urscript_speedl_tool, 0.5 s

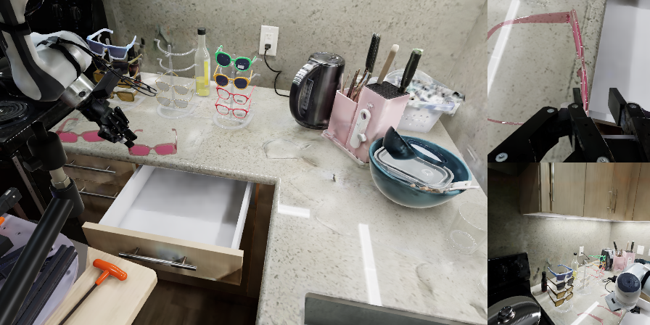R -308 548 768, 60 80 2, 3 1 -100, 32. Camera 613, 3 63 78, 100 -5 0

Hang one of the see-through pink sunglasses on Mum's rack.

speedl(in_tool([0.000, 0.000, 0.019, 0.00, 0.01, 0.01]), a=5)
rq_move(161)
